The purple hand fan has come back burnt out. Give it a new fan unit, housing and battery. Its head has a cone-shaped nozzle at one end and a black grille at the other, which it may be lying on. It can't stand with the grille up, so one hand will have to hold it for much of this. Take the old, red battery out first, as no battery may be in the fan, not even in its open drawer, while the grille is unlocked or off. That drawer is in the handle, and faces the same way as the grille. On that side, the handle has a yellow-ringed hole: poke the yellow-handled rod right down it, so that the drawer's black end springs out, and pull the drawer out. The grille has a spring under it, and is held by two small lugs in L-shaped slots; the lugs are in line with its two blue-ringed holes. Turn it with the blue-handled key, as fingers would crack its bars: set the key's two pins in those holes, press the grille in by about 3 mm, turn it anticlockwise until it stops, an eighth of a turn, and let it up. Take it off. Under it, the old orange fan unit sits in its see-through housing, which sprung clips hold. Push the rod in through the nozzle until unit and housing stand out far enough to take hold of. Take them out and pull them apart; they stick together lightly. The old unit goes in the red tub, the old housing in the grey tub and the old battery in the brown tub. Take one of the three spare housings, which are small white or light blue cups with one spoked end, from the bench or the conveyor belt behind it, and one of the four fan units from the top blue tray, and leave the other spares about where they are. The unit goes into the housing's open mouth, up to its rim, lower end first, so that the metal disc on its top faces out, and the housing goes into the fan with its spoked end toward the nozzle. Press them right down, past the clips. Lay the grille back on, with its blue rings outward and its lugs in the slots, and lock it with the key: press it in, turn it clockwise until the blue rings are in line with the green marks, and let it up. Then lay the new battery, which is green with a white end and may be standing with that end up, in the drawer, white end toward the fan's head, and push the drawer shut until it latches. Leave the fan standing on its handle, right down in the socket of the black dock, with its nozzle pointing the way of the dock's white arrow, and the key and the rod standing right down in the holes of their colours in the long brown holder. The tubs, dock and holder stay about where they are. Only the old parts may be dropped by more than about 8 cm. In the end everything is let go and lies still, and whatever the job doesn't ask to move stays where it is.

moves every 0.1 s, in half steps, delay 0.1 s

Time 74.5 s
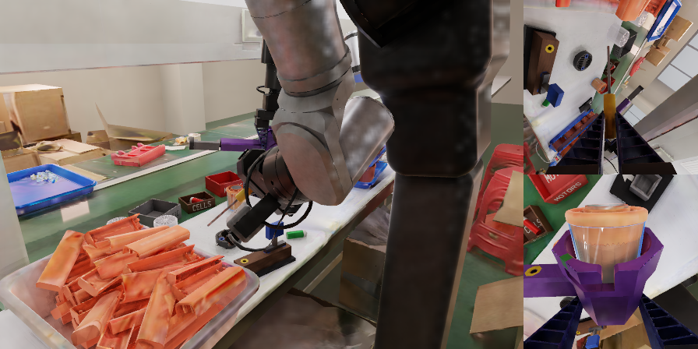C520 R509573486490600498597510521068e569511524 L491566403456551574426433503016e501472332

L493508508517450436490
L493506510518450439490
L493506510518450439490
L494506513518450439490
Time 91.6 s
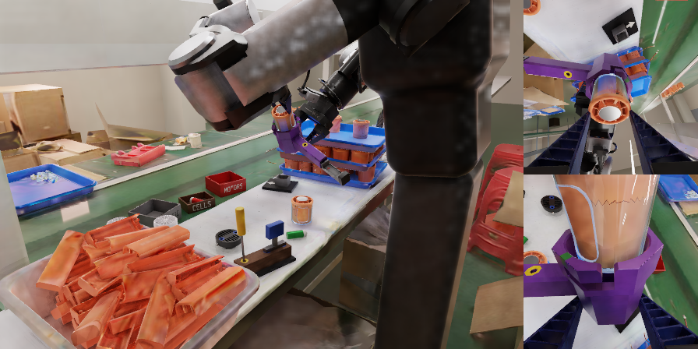C520 R520571504430568478447472580068e619487543 L512545490539572557432482571054e481517387

L509526513
L510532517
L509530513
R499498496 L507524510
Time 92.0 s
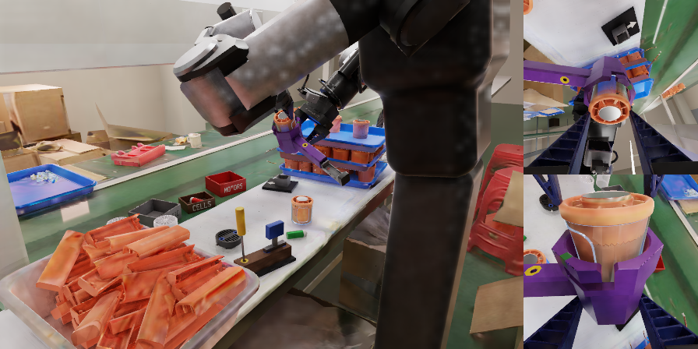C520 R520572505430569479448471580068e619487543 L514550493539572557432482571054e483519389

R499498496 L505514506498498499519
L502508501498498499519
L500504500498498499516
hold
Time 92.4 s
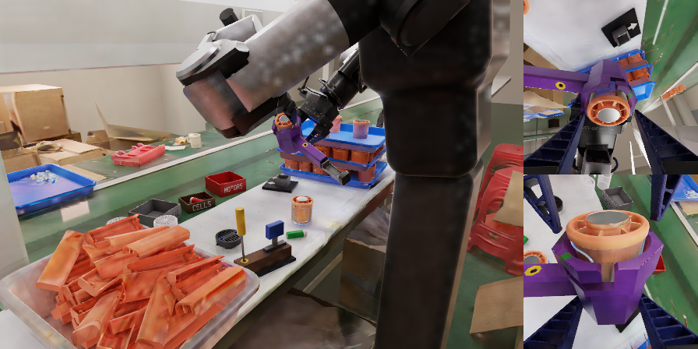C520 R520571504430568478447472580068e619487543 L514552494539573557432482571070e483520390

hold
hold
hold
L499494496
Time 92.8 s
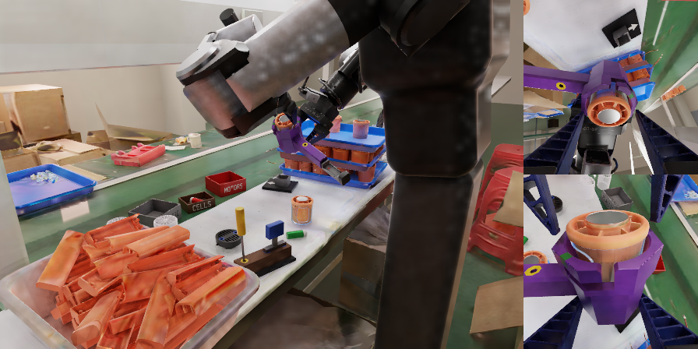C520 R520571504430568478447471580068e619487543 L514552494539573556431482570071e483520390

L496486491
L493480490
L493480490
L496488493500500500460
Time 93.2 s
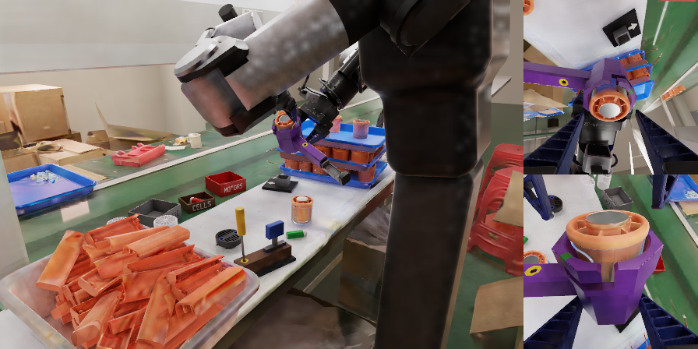C520 R520571504430568478447471580068e619487543 L513550493539573556431482570071e483519389

L499496498500500500460
L498498499500500500460
L498498499500500500472
L499498498500500500484
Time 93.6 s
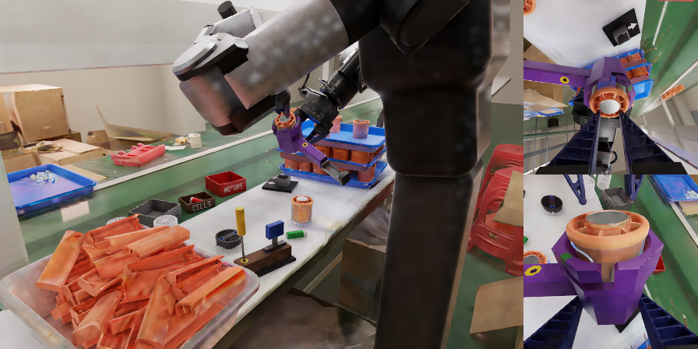C520 R520571504430568479447471580068e619487543 L513549492539573556431482570023e482518389

L501500498500500500494
hold
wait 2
L503510505
L504520509
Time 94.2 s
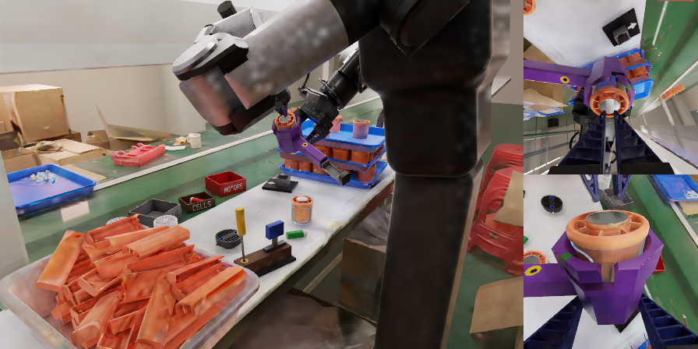C520 R520571504430568479447471580068e619487543 L513549492539573557431482570013e483518389

L508530515
L508534517
L508530515
L507524510
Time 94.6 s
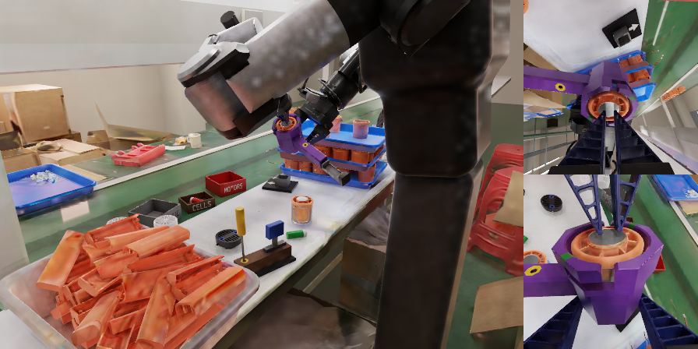C520 R520571505430568479447472580068e619487543 L515554495539573557431483570013e484521391

L505520510
L505518510
L502512507
L501506502
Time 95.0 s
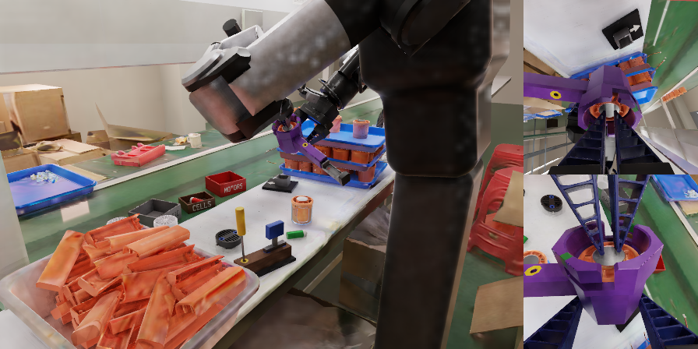C520 R520571505430568479447472580068e619487543 L516557497539573557431483570013e485522392

L502504501
L502504501
hold
hold
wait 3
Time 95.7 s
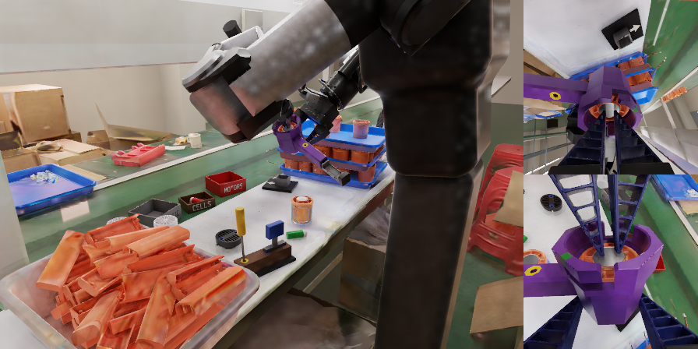C520 R520572505430569479448472580068e619487543 L516557497539573557431482570013e485522392

L497492495
L493482488
L485460473
R501502504 L479442465
R501504504 L470460454494500507505
R501504502 L466486446488502511505
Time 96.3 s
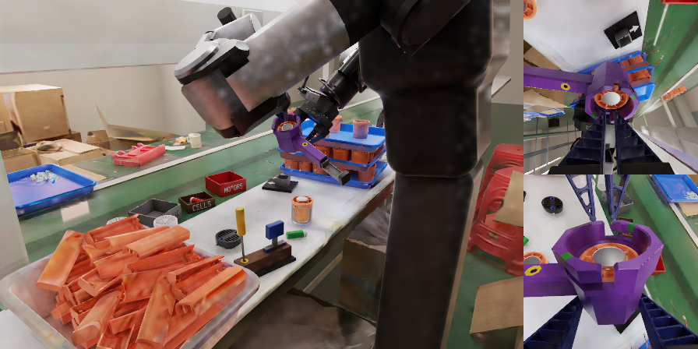C520 R519571504430568478447471580068e619487543 L513551491539574555432483571013e483519388

R503504503 L459522432481504515514
R501502502 L454550422477504520511
L453568418474504524517
L454574414472506525512
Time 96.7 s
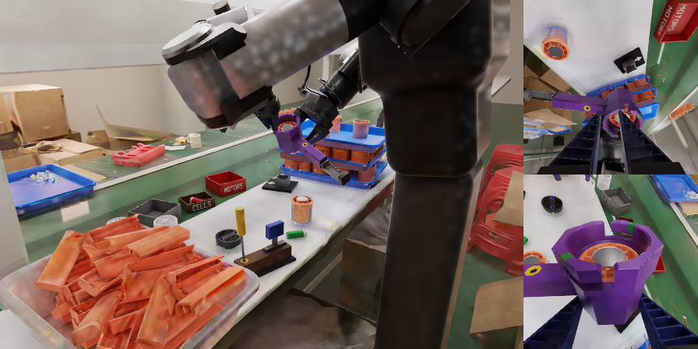C520 R519571504430568478447471580068e619487543 L504557477530585543435485575029e480514382

L454574414470506525518
L452574415472506523513e504502478
L452574415472506523518e506508479
L454576414472504523512
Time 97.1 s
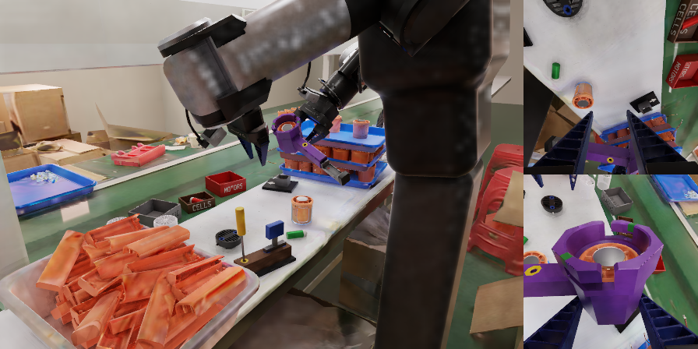C520 R519571504430568478447472580068e619487543 L494573459515596523441490580050e480513377

L454574414472506525518
L455574412470506523512
L460564424475504520517
L463556433478502519511
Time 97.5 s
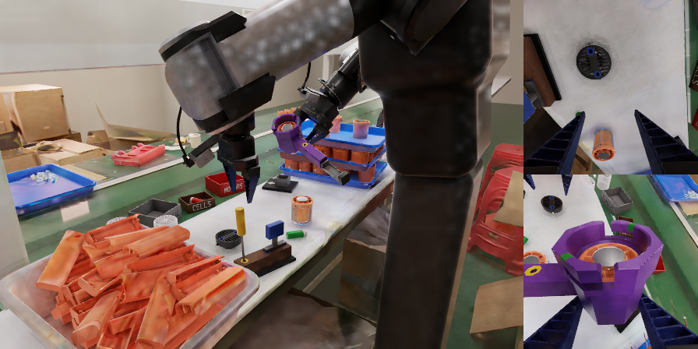C520 R519571504430568478447472580068e619487543 L485589442499600504445496583071e481514374

L475536455484502512507
L485522473490502505500
L492508491
L497500497
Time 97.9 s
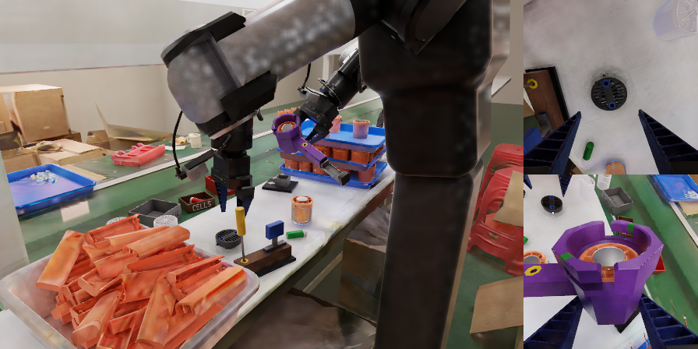C520 R519571504430568478447472580068e619487543 L480596434491599494446501584080e482515373

hold
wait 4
L498512501
L496524499
L497544497
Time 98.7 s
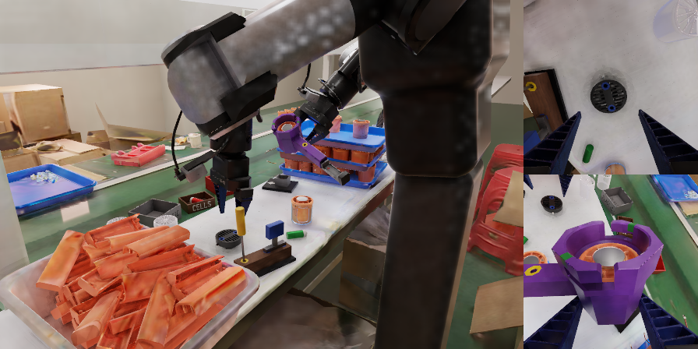C520 R519571504430568478447472580068e619487543 L479597434491599494447500585080e482515373

L497554495500502500500
L499546496
L499532496
L498516499500500500460
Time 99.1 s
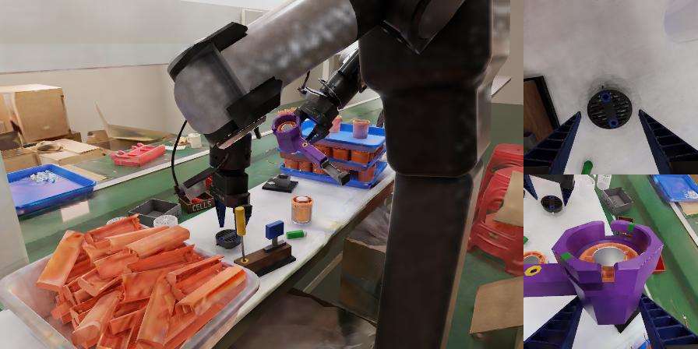C520 R519571504430568478447472580068e619487543 L479606433491599494447500585080e484519373

L501510498500500500460
L502504501500500500460
L502504501500500500460
L502502501500500500460
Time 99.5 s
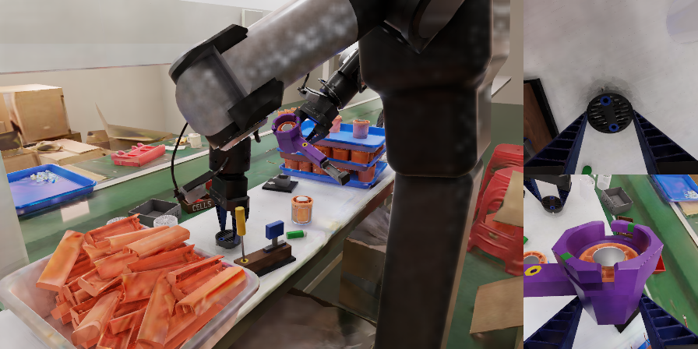C520 R519571504430568478447472580068e619487543 L478607433490599494447500585062e484519373

L502502501500500500460
L502488501
L502472501
L505442512502500499490
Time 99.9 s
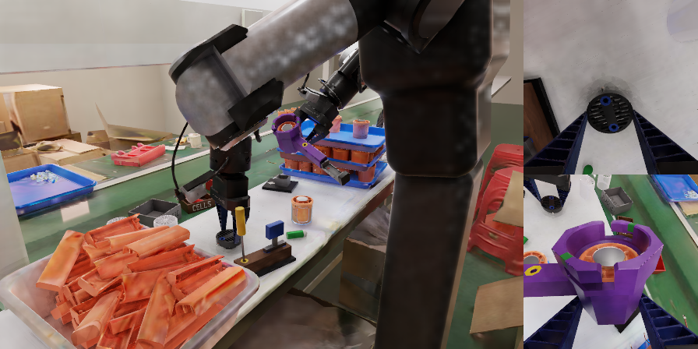C520 R519571504430568478447472580068e619487543 L479606433491599494448500585062e484519373

L509422526507500498490
L524414555516506496490
L537414573521508494490
L544414586523510492490
